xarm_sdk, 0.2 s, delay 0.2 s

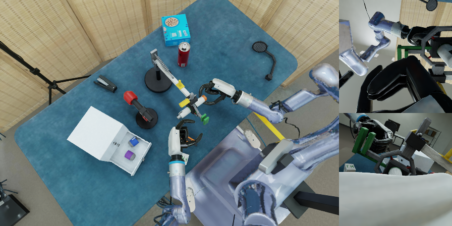R 375 -37 163, 8 100 -5, 93 -5 37, 25, tips -22 94 112, -42 114 138, -31 76 72, -48 78 65, -63 79 55. L 294 76 198, -18 -97 16, 97 -20 -11, 50, tips 12 89 122, 31 128 142, 29 79 84, 44 75 72, 59 76 62. Camera 242 261 920, 22 -19 -96, -65 -76 0
right.set_servo_cartesian([375.1, -37.1, 163.1, 97.9, -68.3, 168.2])
right.set_gripper_position(203)
right.move_thumb(-22.4, 94.5, 111.7)
right.move_index(-42.3, 113.7, 137.8)
right.move_middle(-30.5, 76.3, 72.2)
right.move_ring(-47.6, 78.1, 65.2)
right.move_little(-62.7, 79.3, 54.8)
left.set_servo_cartesian([294.4, 76.1, 197.5, -32.8, 78.7, -134.0])
left.set_gripper_position(403)
left.move_thumb(12.2, 89.0, 122.3)
left.move_index(30.9, 127.9, 141.5)
left.move_middle(28.5, 79.2, 83.8)
left.move_ring(43.7, 74.6, 72.3)
left.move_little(58.9, 76.4, 61.9)

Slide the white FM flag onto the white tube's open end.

right.set_servo_cartesian([375.3, -37.2, 163.1, 98.0, -68.2, 168.1])
right.set_gripper_position(0)
right.move_thumb(-22.6, 94.2, 112.3)
right.move_index(-42.3, 113.5, 137.7)
left.set_servo_cartesian([285.5, 137.2, 180.0, -166.1, 83.3, 73.1])
left.set_gripper_position(521)
left.move_thumb(12.7, 87.7, 123.8)
left.move_index(30.9, 130.2, 141.8)
left.move_middle(28.5, 79.2, 83.7)
